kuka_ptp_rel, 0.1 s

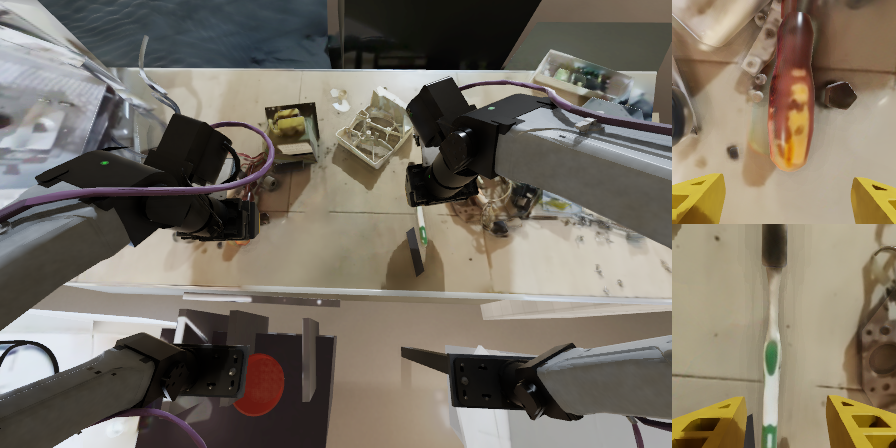R joints 27 100 67 -48 9 17, 318 -147 65, 22 -5 -97, 14 -99 9, 37. L joints -19 75 48 -49 -5 -21, 241 212 82, 25 1 -97, 5 -100 0, 59. Camera 67 11 548, 36 3 -93, 3 -100 -2

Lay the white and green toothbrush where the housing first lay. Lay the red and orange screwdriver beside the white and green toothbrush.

R: PTP_REL {A1 0.02, A2 0.00, A3 0.15, A4 -0.08, A5 -0.04, A6 0.02}
R: GRIP(37.7)
L: GRIP(59.5)
